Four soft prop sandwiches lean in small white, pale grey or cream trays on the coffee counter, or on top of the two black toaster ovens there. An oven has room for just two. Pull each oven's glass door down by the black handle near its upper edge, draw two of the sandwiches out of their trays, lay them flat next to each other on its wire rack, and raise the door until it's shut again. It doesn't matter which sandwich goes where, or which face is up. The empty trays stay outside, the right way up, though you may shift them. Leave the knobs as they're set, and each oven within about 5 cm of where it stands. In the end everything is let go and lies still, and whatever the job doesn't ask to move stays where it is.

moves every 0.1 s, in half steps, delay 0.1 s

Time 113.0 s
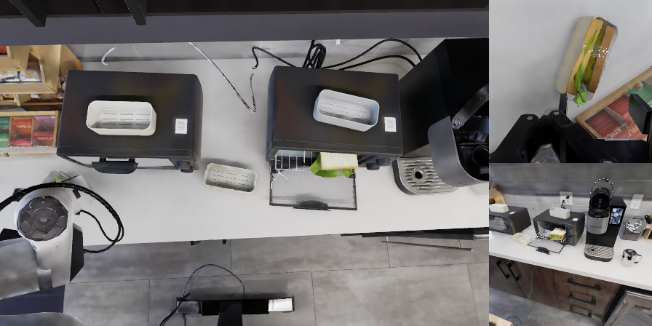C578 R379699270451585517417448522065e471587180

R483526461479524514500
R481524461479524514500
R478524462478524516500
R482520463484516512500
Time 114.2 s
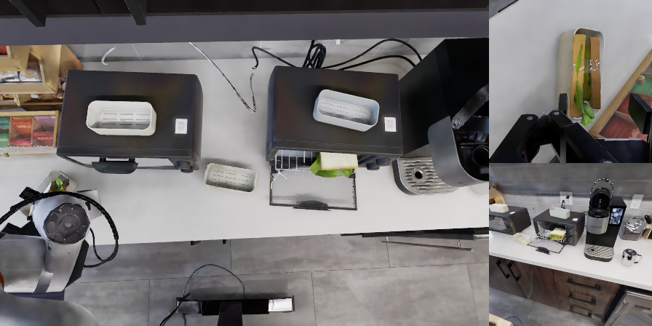C578 R375704267441579516434442547065e472589184

R505502489
R504496493
R503494497
R503492499
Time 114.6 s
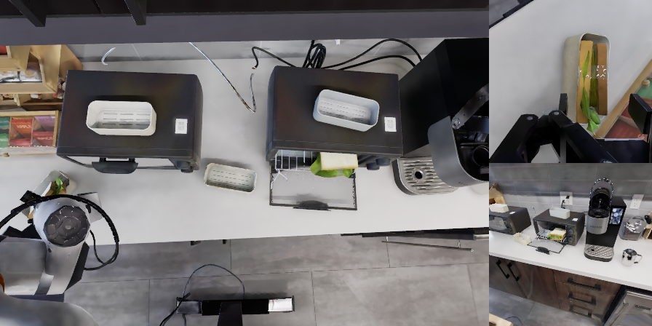C578 R375705265442580515433442547065e471589184

R504492499
R504494499
R504498499
hold
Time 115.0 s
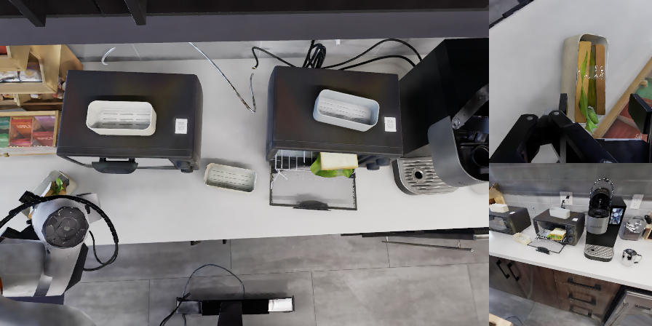C578 R375704265442580515433442547065e472589183

hold
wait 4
R486520506
R472538510
R453562515
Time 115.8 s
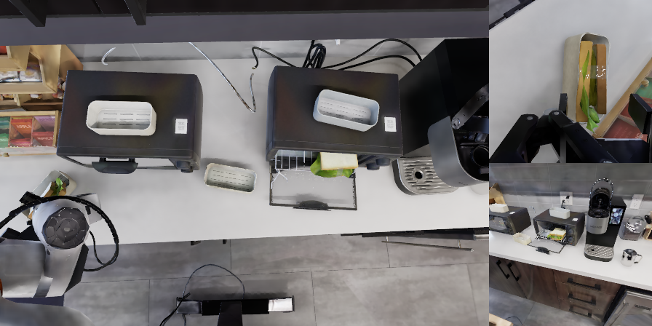C578 R375704264442580515433443547065e471589183

R440580525
R440578530
R446570533
R453558536
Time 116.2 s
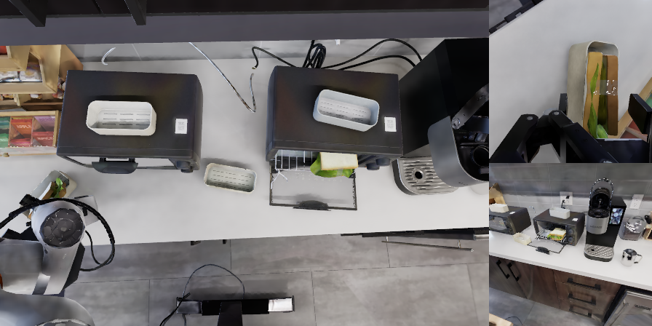C578 R370712263443581514432444547065e467594187

R465538533
R473524532
R481514528
R484512524
